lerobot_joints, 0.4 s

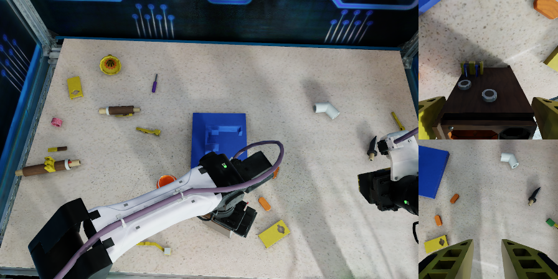R joints 0 56 62 -62 -8 -12, 248 -282 226, 55 15 -82, 26 -97 0, 27. L joints -55 108 83 -64 3 -29, 195 9 83, -2 -4 -100, -44 -90 4, 90. Camera 34 34 826, 43 1 -90, 4 -100 1
{"right_j1.pos": 0.5, "right_j2.pos": 56.1, "right_j3.pos": 62.2, "right_j4.pos": -61.5, "right_j5.pos": -8.0, "right_j6.pos": -11.9, "right_grip.pos": 30, "left_j1.pos": -55.3, "left_j2.pos": 107.5, "left_j3.pos": 83.2, "left_j4.pos": -63.7, "left_j5.pos": 2.6, "left_j6.pos": -29.2, "left_grip.pos": 97}

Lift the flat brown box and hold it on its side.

{"right_j1.pos": 0.5, "right_j2.pos": 56.1, "right_j3.pos": 62.2, "right_j4.pos": -61.5, "right_j5.pos": -8.0, "right_j6.pos": -11.9, "right_grip.pos": 30, "left_j1.pos": -55.3, "left_j2.pos": 107.5, "left_j3.pos": 83.1, "left_j4.pos": -63.7, "left_j5.pos": 2.6, "left_j6.pos": -29.2, "left_grip.pos": 53}
